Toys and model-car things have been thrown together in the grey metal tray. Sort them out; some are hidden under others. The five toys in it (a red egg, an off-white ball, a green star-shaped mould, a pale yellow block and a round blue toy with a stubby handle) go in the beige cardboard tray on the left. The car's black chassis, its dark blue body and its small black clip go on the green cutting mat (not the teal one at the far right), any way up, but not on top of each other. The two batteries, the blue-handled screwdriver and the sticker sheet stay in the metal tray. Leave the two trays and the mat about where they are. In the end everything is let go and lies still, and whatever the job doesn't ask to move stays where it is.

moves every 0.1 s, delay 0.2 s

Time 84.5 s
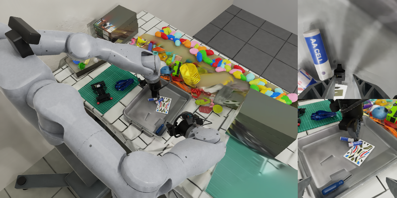C555 R530720374470560574593501537078e495641288 L515763434520598499504500600018e433664422

L497502496
L497499495
L495500494
L495500493
L497500495
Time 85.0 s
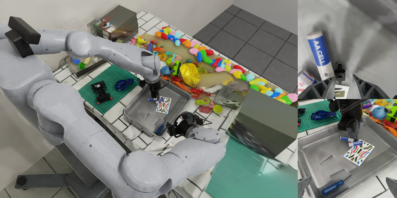C555 R530720374470560574593501537078e495641288 L514763433519598499504500600018e433662424

L499500497
hold
hold
hold
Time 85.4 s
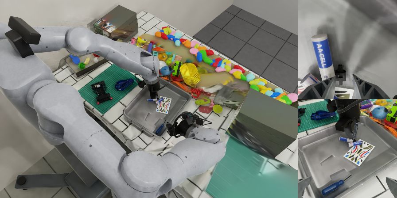C555 R530720374470560574593501537078e495641288 L513763432519598499504501600018e432660426

hold
L500499499
L500497499
L499497497
L498498496
L498500496
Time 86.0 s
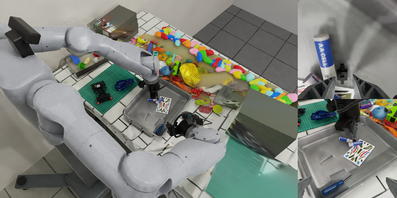C555 R530720374470560574593501537078e495641288 L513763431519598498504501600018e432660427

hold
hold
hold
hold
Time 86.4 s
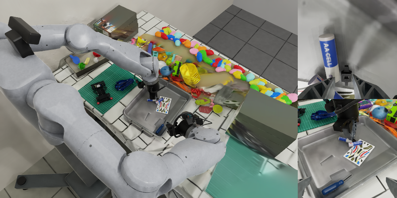C555 R530720374470560574593501537078e495641288 L512763430519598498505501600018e432659428

hold
L501500502500499500500
L501501503
L500503501
L499505498
L499505497
L500504497
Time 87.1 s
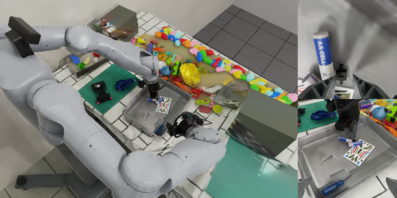C555 R530720374470560574593501537078e495641288 L513763432519598498503501600018e432660428

L499503498
L499502498
L499501498
L499501498
